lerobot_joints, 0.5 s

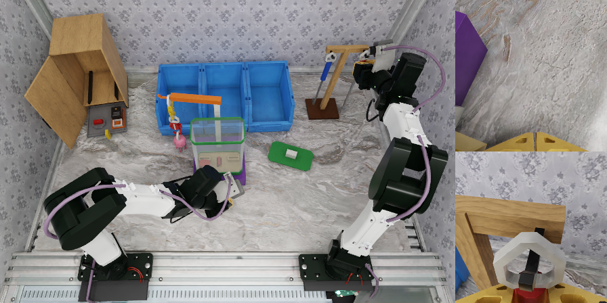R joints -20 103 78 5 -30 -11, 530 -401 257, 93 21 -30, 22 -98 1, 16. L joints -56 93 34 10 9 10, 191 -8 29, 24 -61 -75, -93 -37 0, 0. Camera -153 -5 943, 49 0 -87, 0 -100 0
{"right_j1.pos": -19.7, "right_j2.pos": 103.0, "right_j3.pos": 78.4, "right_j4.pos": 4.5, "right_j5.pos": -30.3, "right_j6.pos": -10.8, "right_grip.pos": 17, "left_j1.pos": -55.7, "left_j2.pos": 92.8, "left_j3.pos": 33.8, "left_j4.pos": 9.9, "left_j5.pos": 9.1, "left_j6.pos": 10.5, "left_grip.pos": 0}

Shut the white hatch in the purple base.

{"right_j1.pos": -19.7, "right_j2.pos": 103.0, "right_j3.pos": 78.4, "right_j4.pos": 4.5, "right_j5.pos": -30.3, "right_j6.pos": -10.8, "right_grip.pos": 0, "left_j1.pos": -55.9, "left_j2.pos": 92.7, "left_j3.pos": 33.9, "left_j4.pos": 10.5, "left_j5.pos": 8.9, "left_j6.pos": 10.3, "left_grip.pos": 0}
